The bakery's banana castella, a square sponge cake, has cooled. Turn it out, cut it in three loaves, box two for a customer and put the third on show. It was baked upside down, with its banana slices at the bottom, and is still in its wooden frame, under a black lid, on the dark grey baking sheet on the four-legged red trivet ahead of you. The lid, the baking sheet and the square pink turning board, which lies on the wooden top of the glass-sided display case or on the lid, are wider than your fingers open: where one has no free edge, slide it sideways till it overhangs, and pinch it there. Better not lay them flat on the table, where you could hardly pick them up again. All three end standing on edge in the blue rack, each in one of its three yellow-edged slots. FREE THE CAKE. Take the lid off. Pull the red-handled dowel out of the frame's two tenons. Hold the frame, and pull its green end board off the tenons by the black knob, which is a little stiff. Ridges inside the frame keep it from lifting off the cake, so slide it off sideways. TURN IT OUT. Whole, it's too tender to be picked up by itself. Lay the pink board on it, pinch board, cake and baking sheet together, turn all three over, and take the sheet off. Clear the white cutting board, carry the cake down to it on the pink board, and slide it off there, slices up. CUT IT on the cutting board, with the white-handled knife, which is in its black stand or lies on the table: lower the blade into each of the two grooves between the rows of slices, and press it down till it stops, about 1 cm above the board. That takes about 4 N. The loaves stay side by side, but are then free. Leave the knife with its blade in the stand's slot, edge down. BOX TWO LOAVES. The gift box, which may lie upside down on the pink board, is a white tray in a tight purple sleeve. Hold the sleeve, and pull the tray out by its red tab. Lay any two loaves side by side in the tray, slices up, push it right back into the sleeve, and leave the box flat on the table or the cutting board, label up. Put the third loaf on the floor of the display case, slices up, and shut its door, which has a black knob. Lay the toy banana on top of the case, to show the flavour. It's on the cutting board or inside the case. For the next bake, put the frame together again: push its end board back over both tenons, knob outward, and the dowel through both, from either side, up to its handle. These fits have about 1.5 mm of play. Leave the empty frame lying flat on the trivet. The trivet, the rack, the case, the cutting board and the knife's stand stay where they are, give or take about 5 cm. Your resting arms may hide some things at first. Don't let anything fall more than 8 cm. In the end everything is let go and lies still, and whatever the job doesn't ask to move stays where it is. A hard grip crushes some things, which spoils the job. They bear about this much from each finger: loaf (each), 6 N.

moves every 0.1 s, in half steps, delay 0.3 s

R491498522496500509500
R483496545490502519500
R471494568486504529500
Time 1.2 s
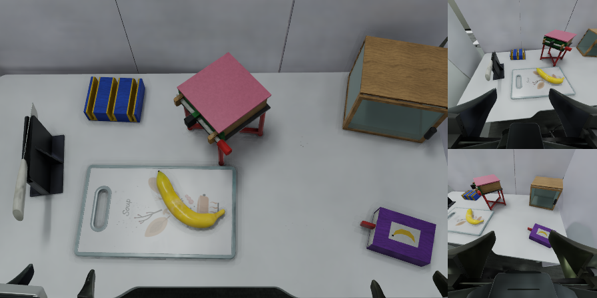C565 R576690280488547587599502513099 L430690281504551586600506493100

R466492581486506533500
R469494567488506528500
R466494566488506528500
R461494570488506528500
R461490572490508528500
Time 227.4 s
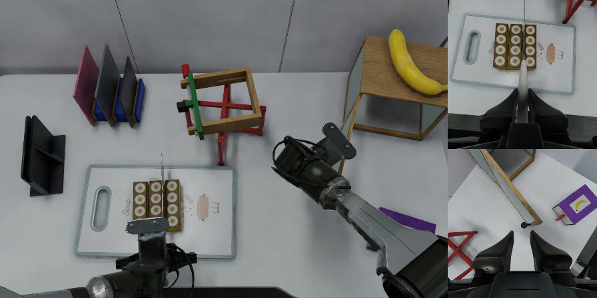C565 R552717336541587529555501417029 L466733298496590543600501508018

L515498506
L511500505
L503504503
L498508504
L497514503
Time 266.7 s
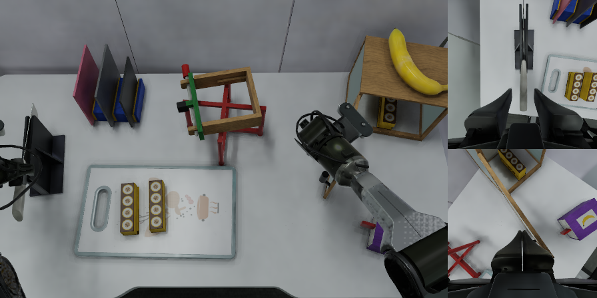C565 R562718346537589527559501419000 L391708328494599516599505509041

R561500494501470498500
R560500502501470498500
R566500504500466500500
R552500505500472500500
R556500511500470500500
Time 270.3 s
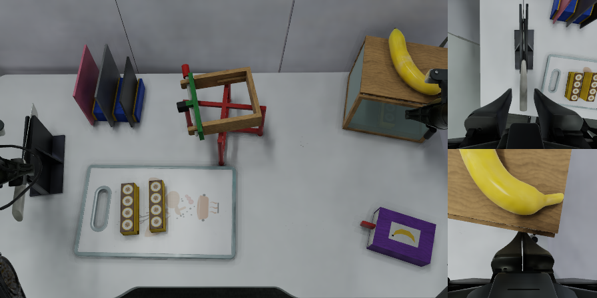C565 R612718370502589546600500496000 L391708328494599516599505509041

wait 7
R496488483
R493476466
R490470452
R490476448
R492484451
R494492458
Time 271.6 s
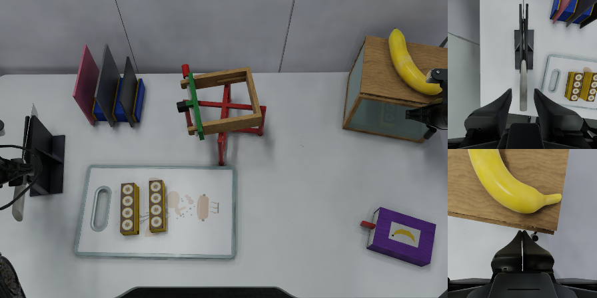C565 R611715369502588548600500496000 L391708328494599516599505509041

R494496463493500501500
R495498465493500501500
R496500464493500501500
R494502463493500501500
R494502463493500501500
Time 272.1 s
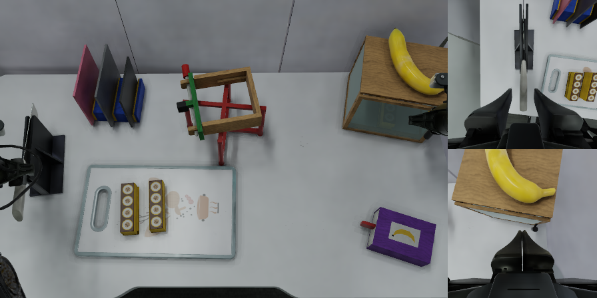C565 R610710364502587549600499496000 L391708328494599516599505509041

R493502465492500503500
R495504470492500503500
R496508474490500502500
R497510477491500501500
R497510477491500501500
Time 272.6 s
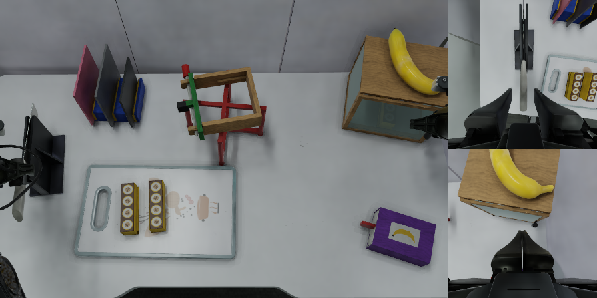C565 R609708361502587550600499496000 L391708328494599516599505509041

R498510480493500501500
R496510479493500501500
R497508481493500501500
R501506487
R502504494
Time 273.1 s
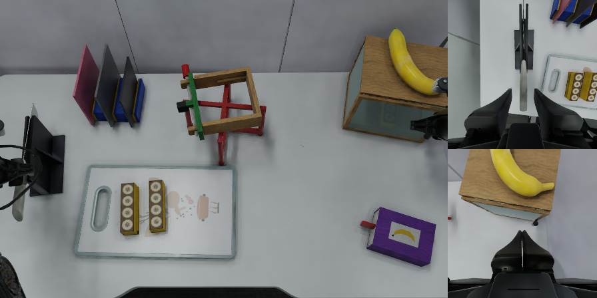C565 R609708359502587549600500496000 L391708328494599516599505509041

R503502497
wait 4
R502504490499512502514
R505510478496522505509
R507514468494534508514
R510516465495540511508
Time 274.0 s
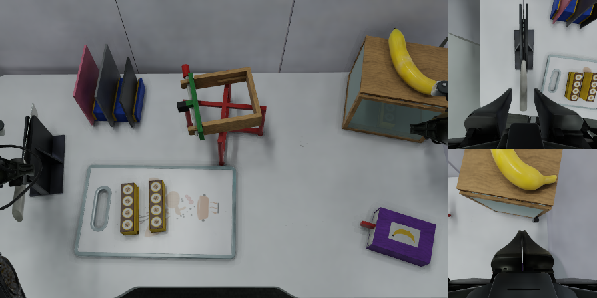C565 R609709357501589546600501496001 L391708328494599516599505509041

R510516461495546513516
R513518460495548513512
R513518460495550511517
R511520459495550511512
R509520458495550511517
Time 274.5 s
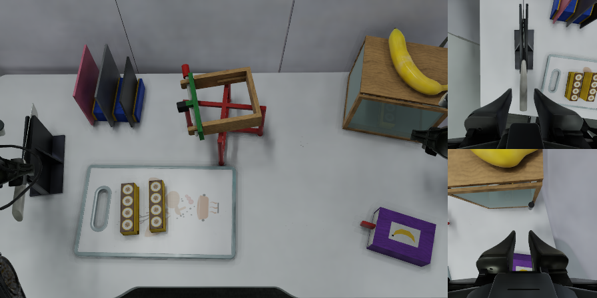C565 R610712349506592539596506471025 L391708328494599516599505509041

R508520460495548511512
R508520462496548509517
R506520461496550509512
R505522458494550508516
R504522460494550508511
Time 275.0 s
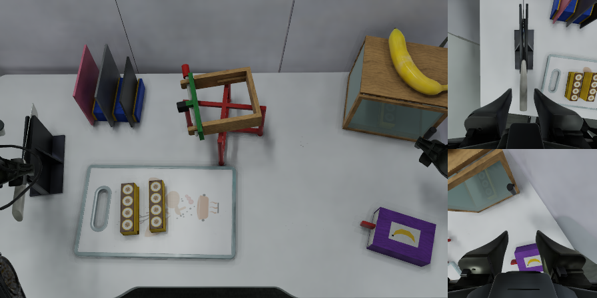C565 R612717339511595531579510440053 L391708328494599516599505509041

R500522459494550508517
R499522456494550508512
R498524454493550510521
R496524453493550510516
R495524455494550508508
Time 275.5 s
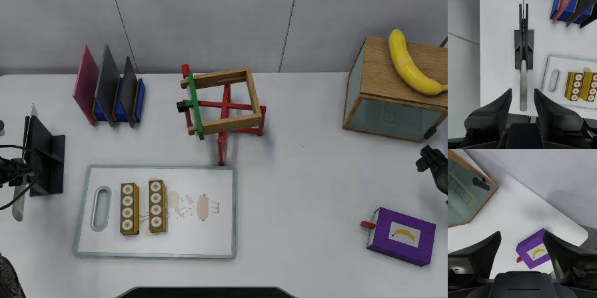C565 R612722329515597521553510416080 L391708328494599516599505509041

R494524454492550508500
R494524454492550508500
R494524454492550508500
R492524453493550506500
R493522456491546505500
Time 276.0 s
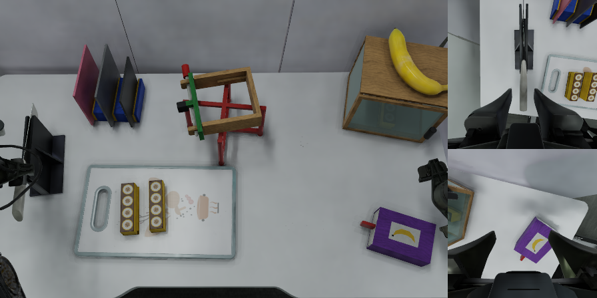C565 R611726319515598512520509402098 L391708328494599516599505509041

R494516469494534504500
R496514474494528504500
R495512476495524502500
R495512476495524502500
R495512476495522502500
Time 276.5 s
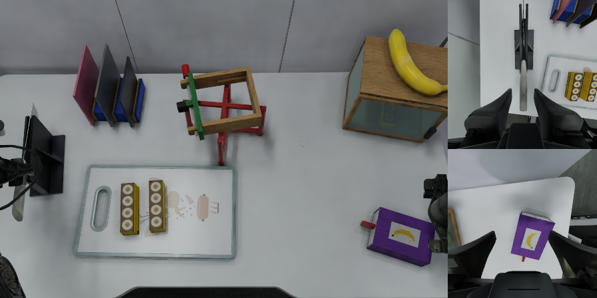C565 R610730311514599503489505401098 L391708328494599516599505509041

R494510478495520502500
R495510481495518502500
R495510481495518502500
R497510481497516503500
R497506486497510503500
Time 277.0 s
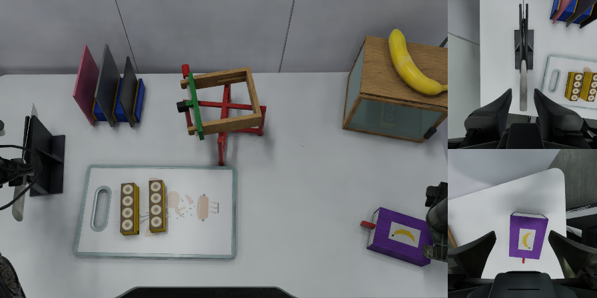C565 R609732307512599499474502403098 L391708328494599516599505509041

R499504493
R497502497
R497502497
R497502497
R497502497
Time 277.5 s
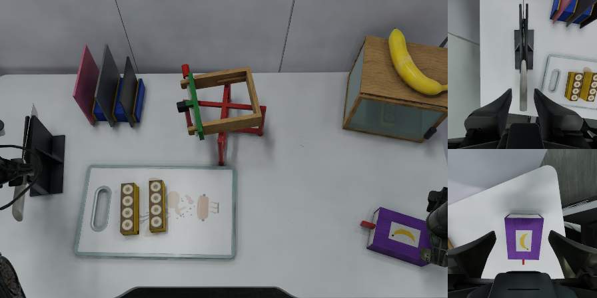C565 R609733305511599497467501406098 L391708328494599516599505509041

R497502497
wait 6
R497518501
R496534500500502500500
R497540503
R501538509
R502534510
R502534510
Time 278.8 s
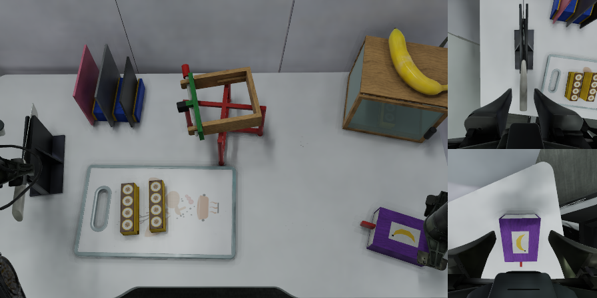C565 R608735303510599494466498406098 L391708328494599516599505509041

R503524508
R504524506
R501528498
R499530493
R497534488494496499500
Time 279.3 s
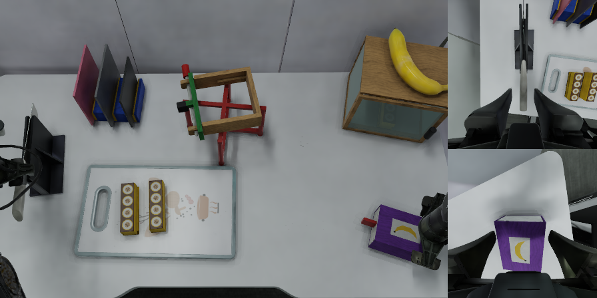C565 R608741305510599497464501407098 L391708328494599516599505509041

R494536482491496501500
R494538482491496501500
R494538482490496502500
R494534482493496501500
R494534482493496501500
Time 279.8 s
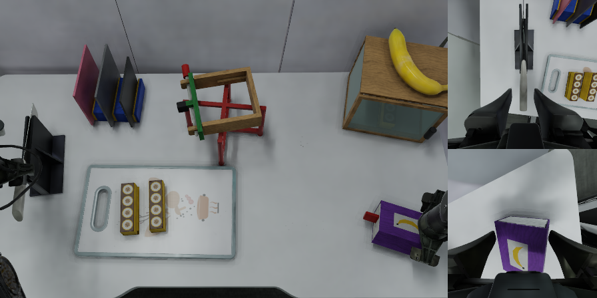C565 R609742307512599501464505407099 L391708328494599516599505509041

R494534482493496501500
R494534482490496502500
R494534482490496502480
R496534483490496502480
R493536480488496502483
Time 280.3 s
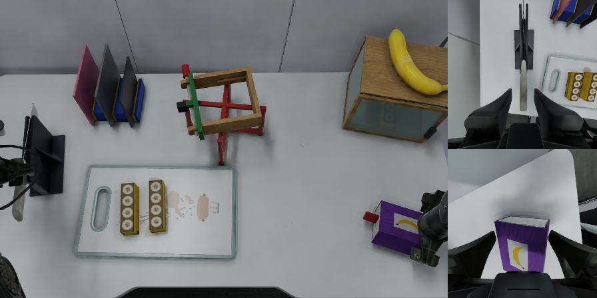C565 R609742307512599501464506407099 L391708328494599516599505509041

R500500500500500500500
R500500500500500500504
R498502495
R499506497
R500504500
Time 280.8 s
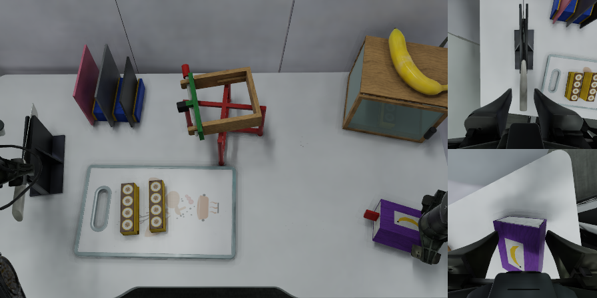C565 R609741307513599502463506407087 L391708328494599516599505509041

hold
hold
R500504500500500500509
R500504500500500500509
R500502500500500500505
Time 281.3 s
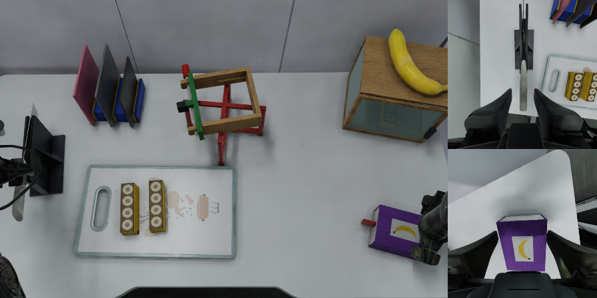C565 R608741306512599501463505407090 L391708328494599516599505509041

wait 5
R501508503498496499500
R501516503496494500500
R501514503496494500500
R502514505497492501500
R504514506498492499500
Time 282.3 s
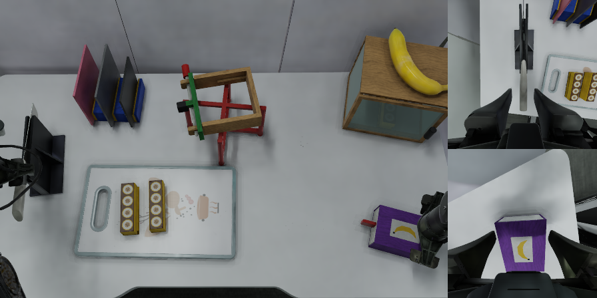C565 R608743306512599499463504407098 L391708328494599516599505509041

R503514508498490499500
R503514508498492499500
R505516509496490498500
R505516509496490498500
R504508510499490497500
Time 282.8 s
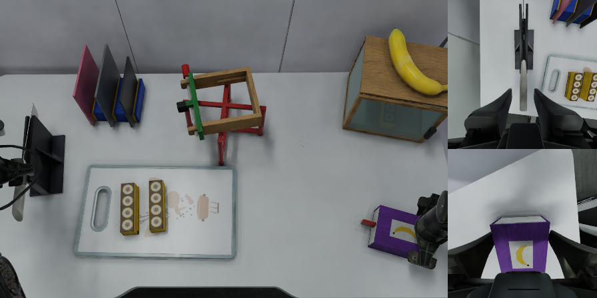C565 R608746305510599497465501406098 L391708328494599516599505509041

R504502510501492498500
R506498511503494499500
R504498510503494499500
R503498512503494499481
R503498512503496499481
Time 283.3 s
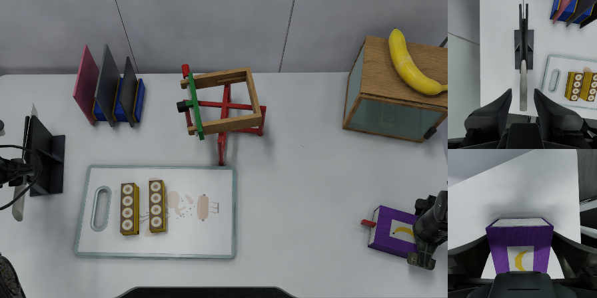C565 R608749305510599494467498406098 L391708328494599516599505509041

R502498510501496498490
R501498507501498498490
R503498503501498498490
hold
hold
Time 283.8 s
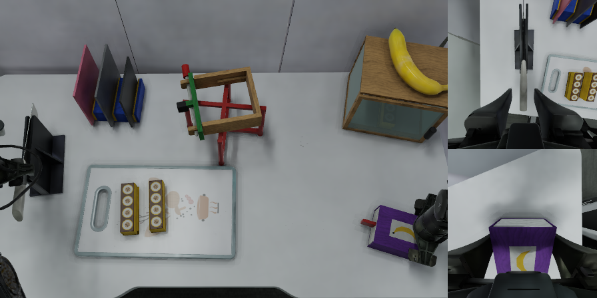C565 R608749306510599495469498405090 L391708328494599516599505509041

hold
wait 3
R497486503 L527488507503504497500
R494474504500496500490 L555478515509508493500
R496474505 L555478515509508493500
R489480506499492502490 L567480516510510491500
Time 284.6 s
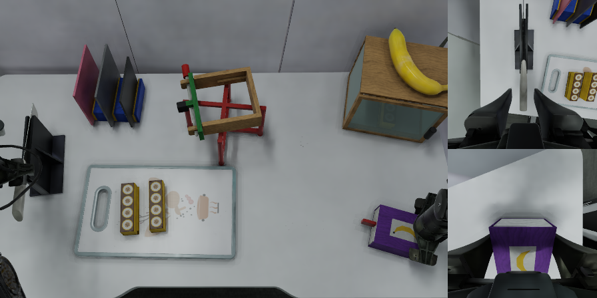C565 R609748306511599495470499405090 L391708328494599516599505509041

R482486507499488502490 L576482515511512489500
R478488510498484504490 L584480516513514486500
R475490513498482504490 L591486517513514484500
R471492516497482503490 L593492516512516483500
R470496515497480503490 L595496517512516483500
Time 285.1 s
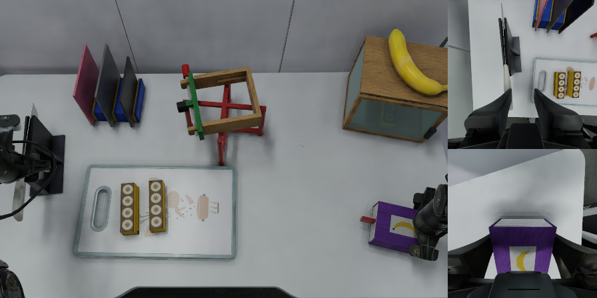C565 R608745309512599497476500403090 L402704330500597523600500502041

R476498510497486503490 L567496516511512489500
R475500507496486505490 L566500517512512488500
R473500508496486505490 L575504519512514488500
R469500511496482505490 L587508520512516483500
R475500507497486503490 L566504517510512487500
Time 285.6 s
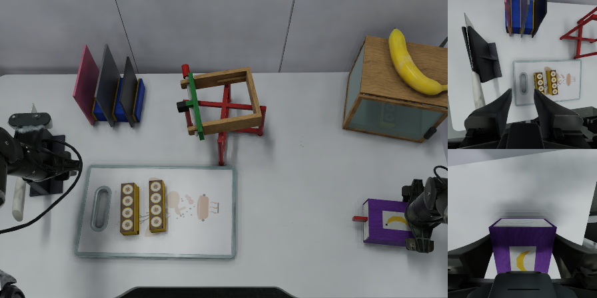C565 R604744313513599499490500401090 L419702332513595528599489492042

R475500507497486503490 L566506517512512488494
R474500511497484503490 L575508519512514488494
R470500513496482505490 L588512518513516486500
R475500507496486505490 L567508516509512489500
R475500507497486503490 L568514514509512489500
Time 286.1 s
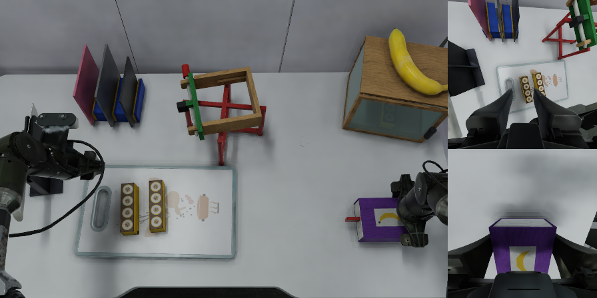C565 R600744316512599500502500400090 L433704334524592531597480483038

R473500508497484503490 L573518512509514489500
R469498511497482503490 L586524513510516487500
R475498507497486503490 L565520510507512490500
R473500506495486502490 L566520508508510491490
R471500507495484502490 L573522507509512489490
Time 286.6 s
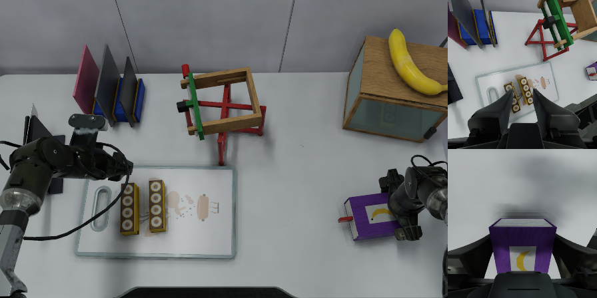C565 R595744320512599501514500401090 L449707336535588533592474472036

R467500510497482503490 L587526504512514488495
R476498505497486503490 L566522504508510491500
R476500505497486503490 L566522502509508493500
R471500507497484503490 L572522500509508493500
R466500509497480503490 L583526498512510492500
